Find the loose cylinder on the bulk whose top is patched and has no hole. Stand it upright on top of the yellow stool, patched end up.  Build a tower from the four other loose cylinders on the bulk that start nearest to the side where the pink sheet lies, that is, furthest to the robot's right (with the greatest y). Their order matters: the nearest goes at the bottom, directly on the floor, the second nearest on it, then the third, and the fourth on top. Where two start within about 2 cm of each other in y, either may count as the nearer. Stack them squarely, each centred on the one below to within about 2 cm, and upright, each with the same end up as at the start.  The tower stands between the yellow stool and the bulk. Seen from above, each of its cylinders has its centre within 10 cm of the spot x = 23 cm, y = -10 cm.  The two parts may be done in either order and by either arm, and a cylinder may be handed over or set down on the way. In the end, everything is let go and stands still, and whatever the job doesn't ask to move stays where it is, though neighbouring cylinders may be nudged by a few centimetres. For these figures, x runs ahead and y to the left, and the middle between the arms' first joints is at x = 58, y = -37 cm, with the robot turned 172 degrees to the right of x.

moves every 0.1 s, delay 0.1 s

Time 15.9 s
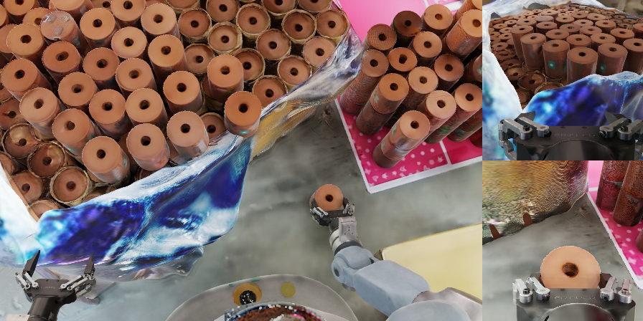C575 R565885325493570571600501508079e603756235 L413771278502559581600501496104e458732140

R501510502
R500509501501500499490e487506500
R500507501e489505499
R501506500
R502506500
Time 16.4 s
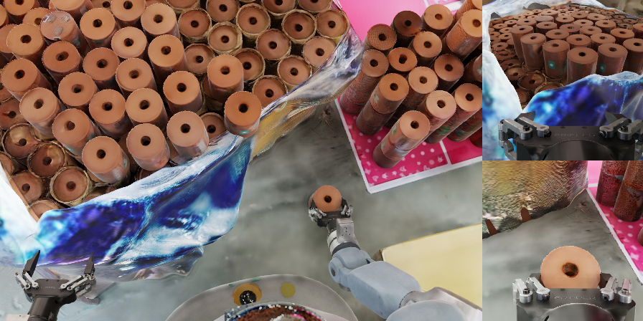C575 R565890325494570571600501508079e598759236 L413771278502559581600501496104e458732140

R500505503
R499505502
R499504501
R500503499
R501502498
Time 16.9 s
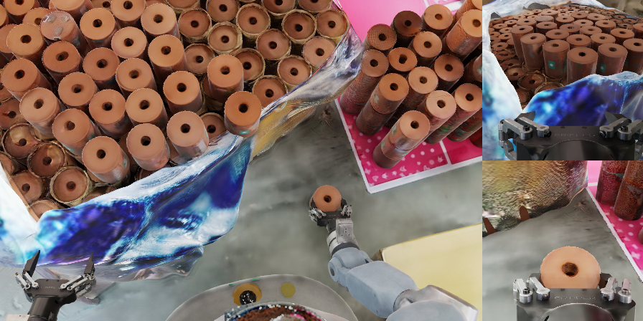C575 R565892326494569572600501508078e595760237 L413771278502559581600501496104e458732140

R501502498
R501502498
R501502498
R501502498
R501502498
R501502498
R501502498
R501502498
R501502498
R501502498
R501502498
R501502498499500499523
R501502498499500499523
R500501499500500500520
R499501499500500500507
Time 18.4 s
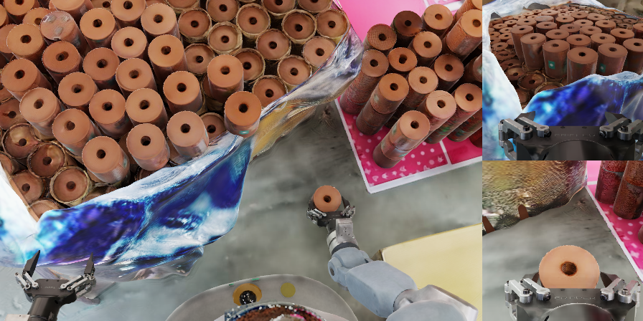C575 R565892326494569572600500507096e596760237 L413771278502559581600501496104e458732140

hold
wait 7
R500485500
R500469500500499500500
R497453500501493501500
R494445500501489502500
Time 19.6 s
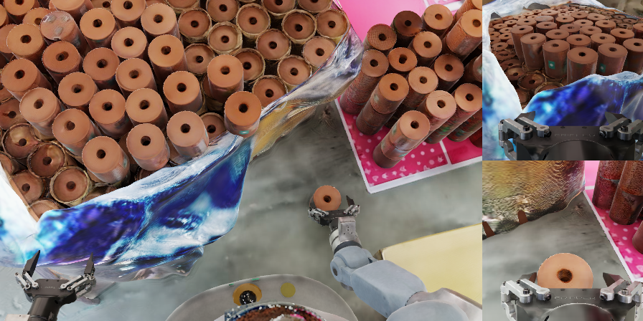C575 R566885326494570571600499509099e603756235 L413771278502559581600501496104e458732140

R494441500500486501500
R491441499500484502500e546461492
R491440500501483502500e541459494
R494441499500484501500
R493441501500484501500
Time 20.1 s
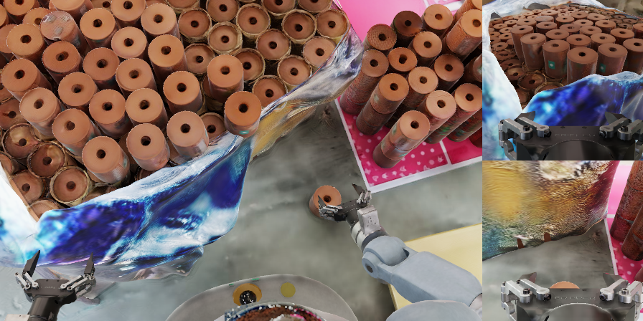C575 R566857326475570567594500535099e628736233 L413771278502559581600501496104e458732140

R491441502501483501500
R490442501501483501500
R490442502500484501500e523451511
R488443503500484501500e518452511
R487443504500484501500
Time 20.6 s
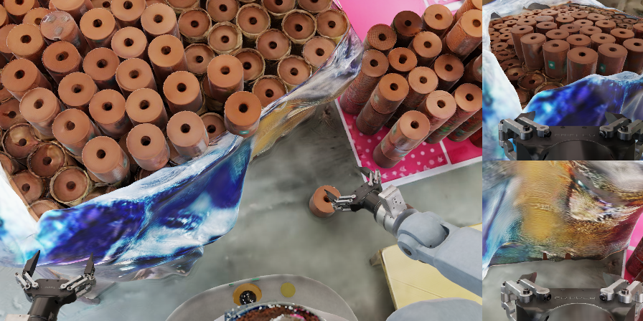C575 R563827327456570557579500561099e642711241 L413771278502559581600501496104e458732140

R486444506500483500500
R485444508501483500500
R481444511501484501500
R479446512501484500500
R475448515501484500500
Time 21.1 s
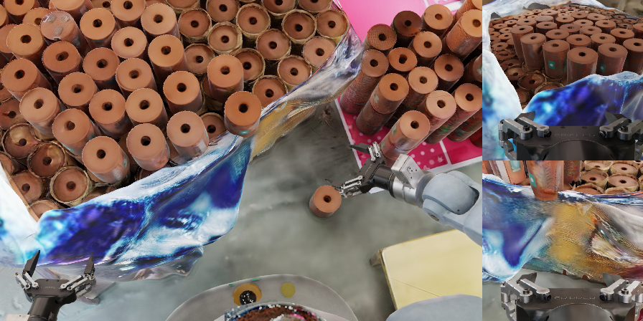C575 R555800330441570541558501582099e647690249 L413771278502559581600501496104e458732140

R473450518501484501500
R469454522501484501500
R467459526502485501500
R467467527502487502500e484558513
R471476525502490501500e481550521
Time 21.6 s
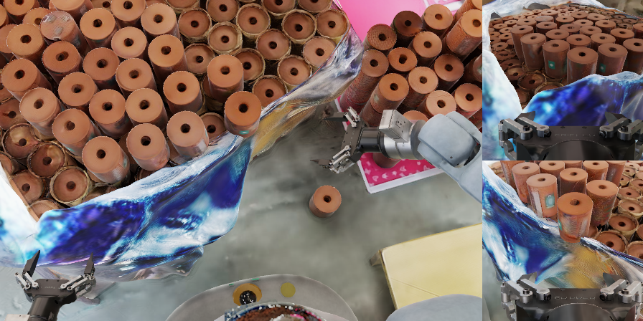C575 R540779337432570521530501595099e644699253 L413771278502559581600501496104e458732140

R474482522501492501500
R473487520501491501500
R472491520500491501500
R475493518500491500500
R486495513501495500500
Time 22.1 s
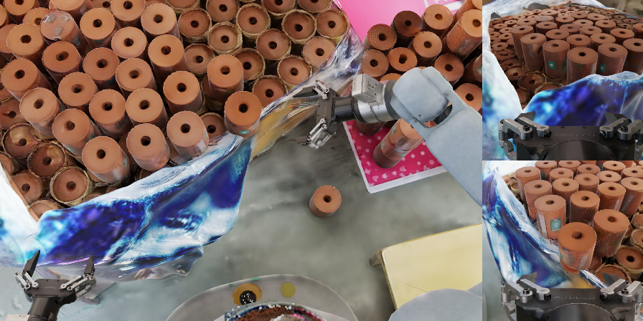C575 R525773346429570509513501599099e633717265 L413771278502559581600501496104e458732140

R488498511500497500500
R487502509500497500500
R486500509500497501500
R491501506
R492500506500498500500e495498511
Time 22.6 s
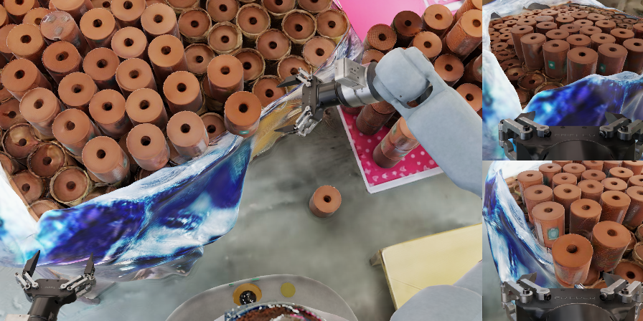C575 R518772351428569505507500600099e626721274 L413771278502559581600501496104e458732140

R494500504e496496510
R495500504500498500500
R495500503
R495500503
R495500503500498500500
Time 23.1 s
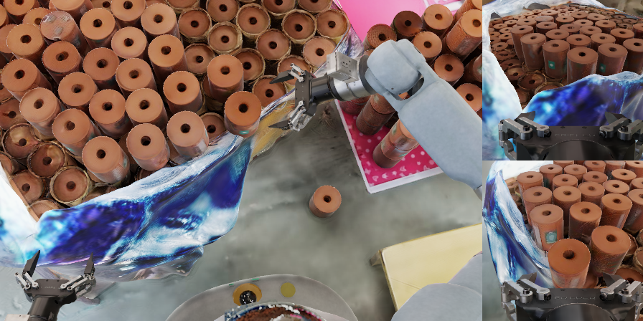C575 R515772353428569503504500600099e624721278 L413771278502559581600501496104e458732140

R496501502
R498500501
hold
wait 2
R489510500
R479519500
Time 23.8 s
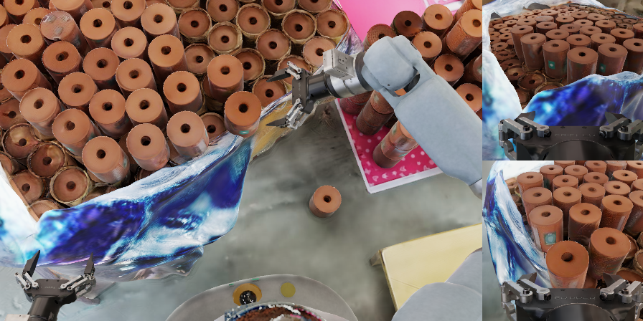C575 R513773354428570502503500600099e622722280 L413771278502559581600501496104e458732140

R482516498
R488514500
R488514502
R486514499
R490512500
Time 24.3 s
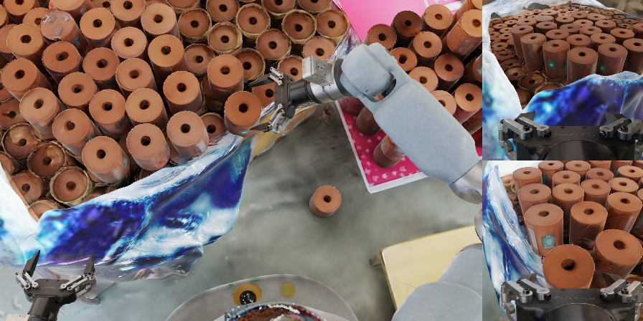C575 R504780354428569502503500600099e616727282 L413771278502559581600501496104e458732140

R493510500
R494508499
R495507500
R496506500
R496506500
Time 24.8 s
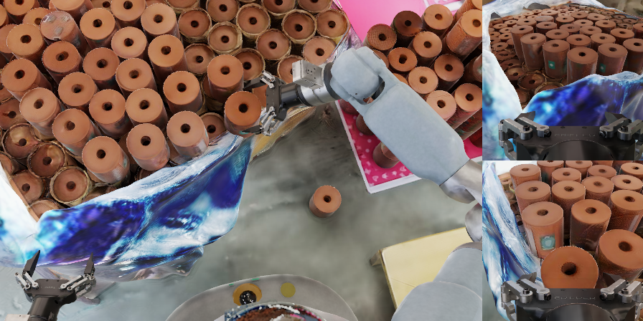C575 R501784354428569502503500600099e613729283 L413771278502559581600501496104e458732140

R496505500
R496505499e500498503
R498504500e501496502
hold
hold
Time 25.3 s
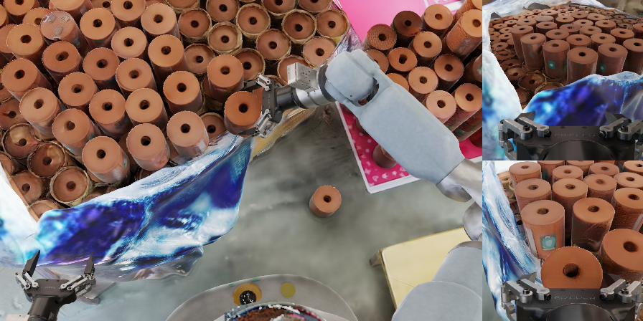C575 R499786354428570501502501600099e612729284 L413771278502559581600501496104e458732140

hold
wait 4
R500500500500500500460
R500500500500500500460
R500500500500500500460
R500500500500500500460
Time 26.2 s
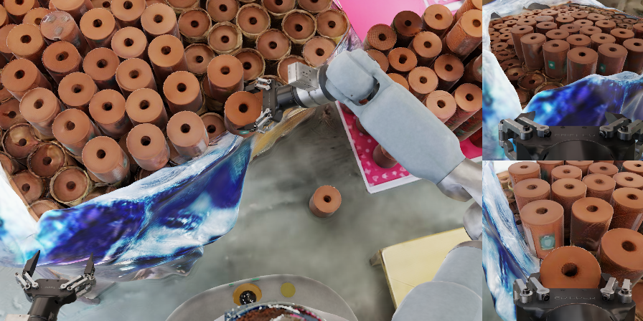C575 R499786354428570502503500600079e613729284 L413771278502559581600501496104e458732140

R500500500500500500460
R500500500500500500460
R500481500
R500463500
R497445502
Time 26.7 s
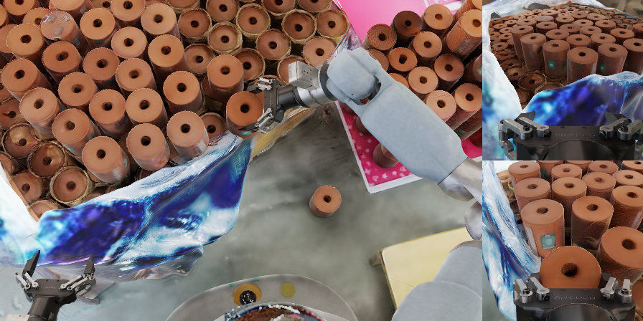C575 R500784354429571501503502600079e613728284 L413771278502559581600501496104e458732140

R496440502
R496462501
R496484501
R498497499
R498497499
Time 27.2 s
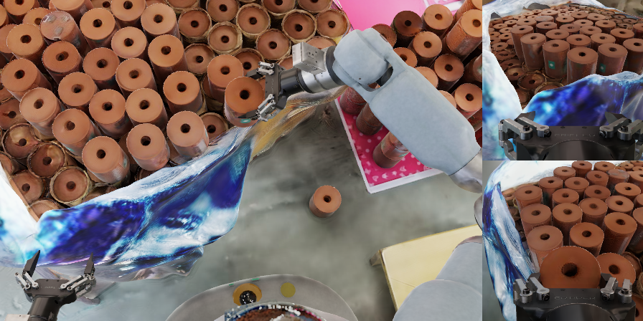C575 R500767354428570502503501600079e616723286 L413771278502559581600501496104e458732140

R498497499
R498497500
R499497500
R499498500
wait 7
R513500494500501500490
R525500487500502500490
R534502485500505499490
R532501483500506500490
R531501482500506500490
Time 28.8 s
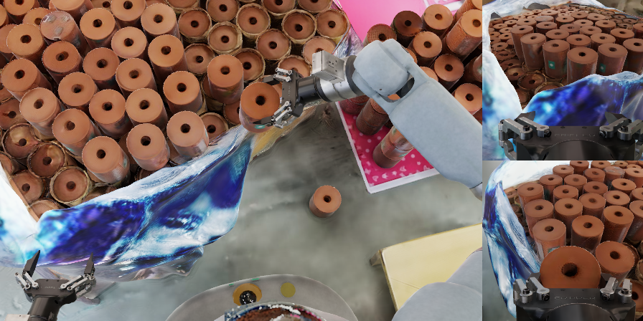C575 R510766350428569505508501600079e624720278 L413771278502559581600501496104e458732140

R531504482500506500490
R531506482500507500490e528473468
R530508482500507499490e527468470
R530512481500506499490
R529515481500506500490
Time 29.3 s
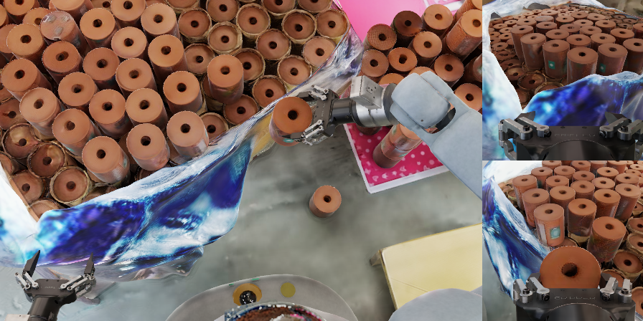C575 R526768343429569515521500598079e638708263 L413771278502559581600501496104e458732140

R530517483500507499490
R528520483499507499490
R526523483499506499490
R526524484499506499490
R524527485499507499490
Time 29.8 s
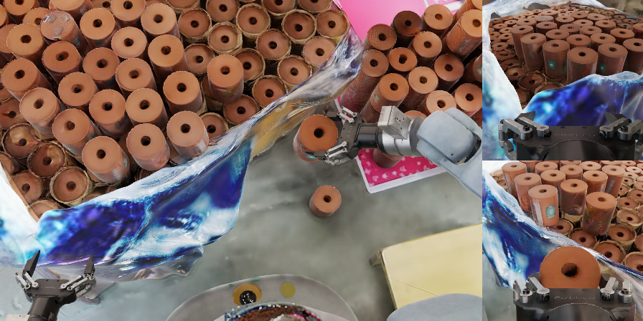C575 R540776336432569524534500594079e646691253 L413771278502559581600501496104e458732140

R522531485499507499490
R520531484499506499490
R519532487499506499490
R518534489499507500490
R518535490499507500490
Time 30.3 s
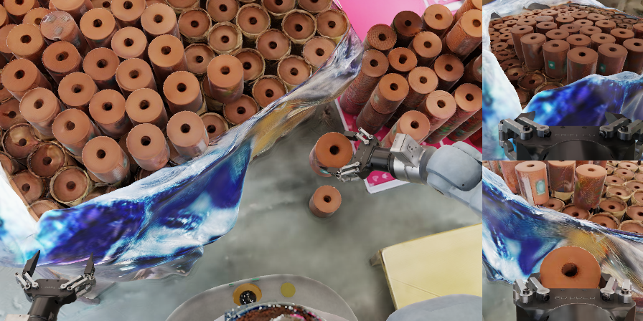C575 R550790331436569533545500589079e647684252 L413771278502559581600501496104e458732140

R516536490499507499490
R514536492499508499490
R512535491499507500490
R512536492500507500490
R512538494500507499490e497530488
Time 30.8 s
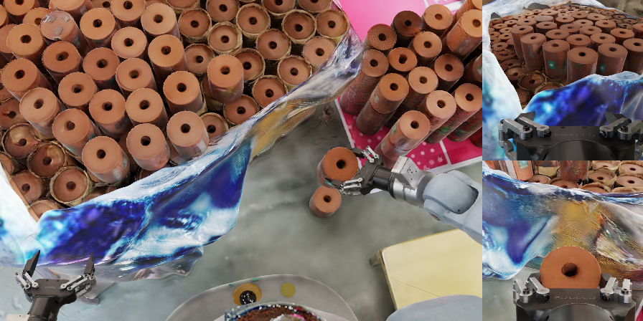C575 R556807328440569541557500582079e646692250 L413771278502559581600501496104e458732140

R510538493499507500490e496531486
R510536496499508500490
R510537497500507499490
R508537495500507499490
R507538494499507500490
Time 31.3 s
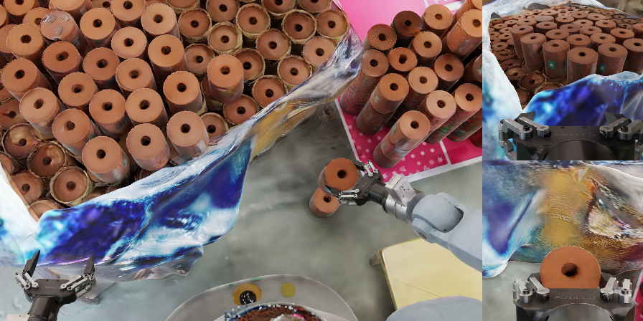C575 R560825327446569549567500574079e644707244 L413771278502559581600501496104e458732140

R506538496499507500490
R507537497500507499490
R506536499501507499490e484533485
R505537499500507499490e482534485
R506537497499507500490
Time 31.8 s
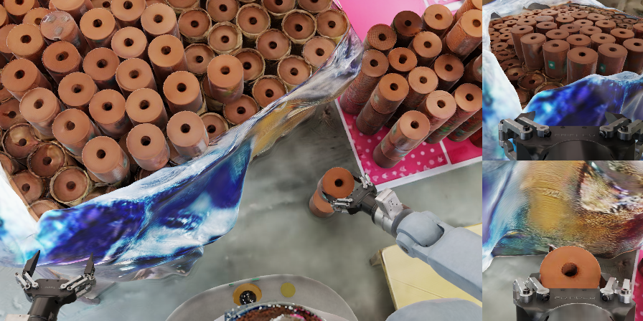C575 R561843326453569555576501565079e637723239 L413771278502559581600501496104e458732140

R506536498500506499490
R504532500500504499490
R502528499500503500490
R504522500501503499490
R503515499
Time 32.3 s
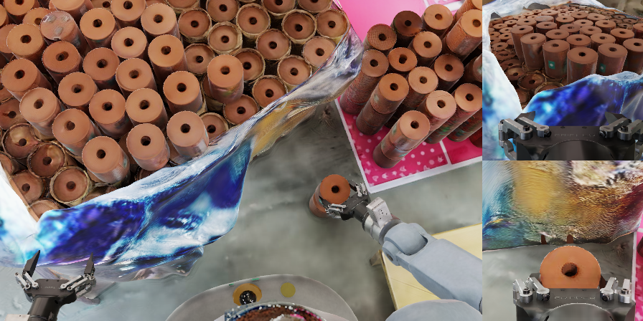C575 R563858326458569559582501557079e629735235 L413771278502559581600501496104e458732140

R501512499
R501511500
R500511499
R501509498
R501507499
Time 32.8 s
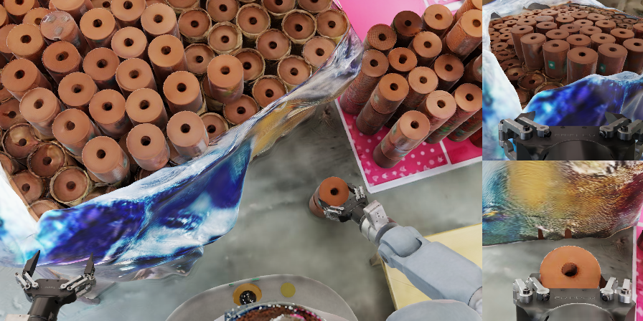C575 R563864325459569559583500556079e625740235 L413771278502559581600501496104e458732140

R501506499
R500506499
R500507499e494506497
R499506499e495505497
R501503499
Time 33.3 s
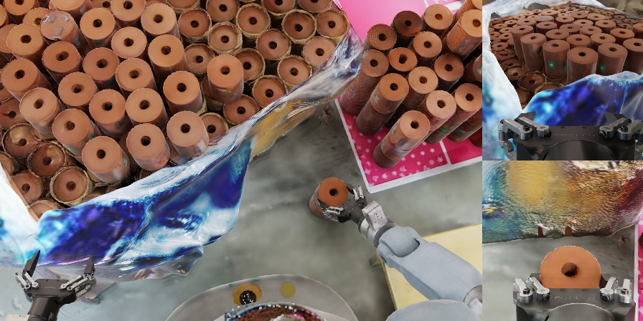C575 R563867326459569560583500556079e623742235 L413771278502559581600501496104e458732140

R502502498
R502502498
R502502498
R502502498
R502502498
R502502498
R502501498
R502501498
R502501499
R502501499
R502501499
R502501499
R502501499499500500522
R501501499499500500522
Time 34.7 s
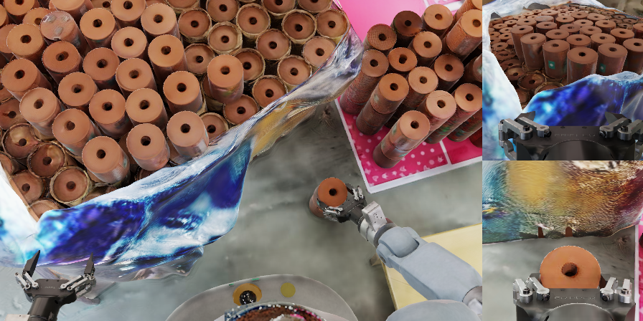C575 R563867326459569560582500557079e622742235 L413771278502559581600501496104e458732140

R500501499500500500519
R498500499500500500507
R498500499
R497500499
R496499499
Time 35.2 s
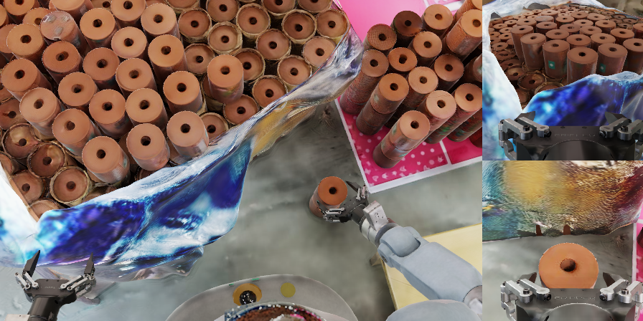C575 R564868326460570559583500556099e623742235 L413771278502559581600501496104e458732140

R496499499
R496499499
R497500499
R497500499
R498500499
R498500499
R498500499
R498500499
R498500499
R498500499
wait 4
R500484499
R500468499
R499450503501496501500
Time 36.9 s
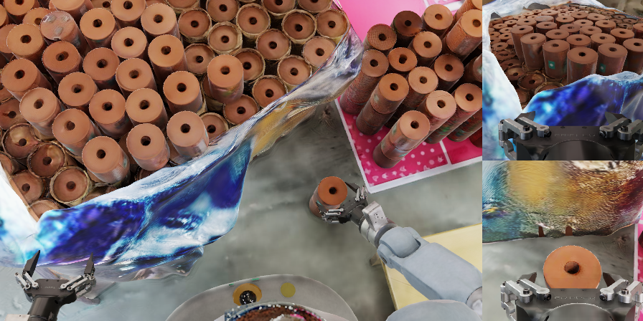C575 R563864325460570559583500556099e625739235 L413771278502559581600501496104e458732140

R496441503501492501500
R496438504501489500500
R492438503500488501500e526457504
R491439505500488501500e521458506
R491439507501489501500
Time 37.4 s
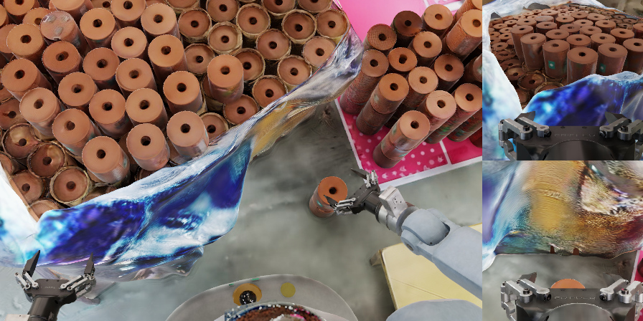C575 R562835326450570551572501569099e640718237 L413771278502559581600501496104e458732140

R490440509501488500500
R488441509500488500500
R485441512501488500500
R483442516501488500500
R480444520501489500500e502481509
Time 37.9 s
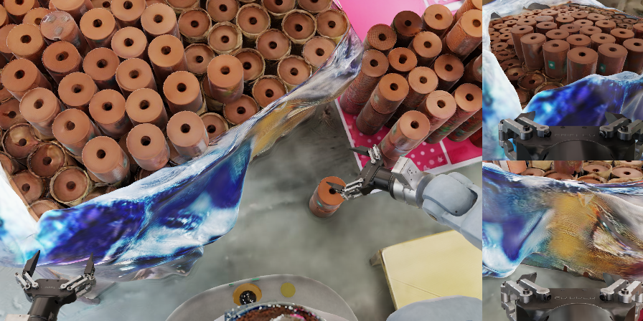C575 R557806330440570539556501583099e646697246 L413771278502559581600501496104e458732140

R479445524502489500500
R474449527502488501500
R472452532502489500500
R469458537502490501500
R468464538502490501500
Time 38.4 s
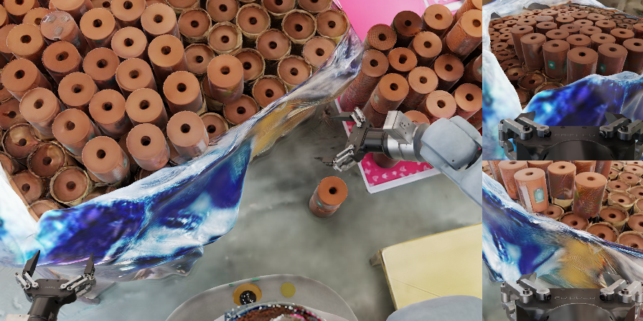C575 R543782340434570525537501593099e644701251 L413771278502559581600501496104e458732140

R471475535501493501500
R475481532502494501500
R477487528501494500500
R477491528500494500500
R476492529501494501500
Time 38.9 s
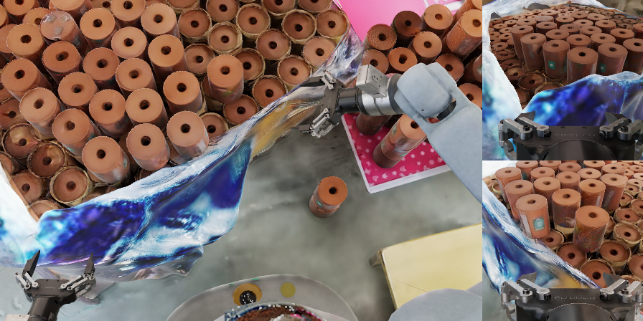C575 R528773353430570516522501597099e632718267 L413771278502559581600501496104e458732140

R477495529500494500500
R477497529500494500500
R476499529501494500500
R479501526500495500500
R488500518
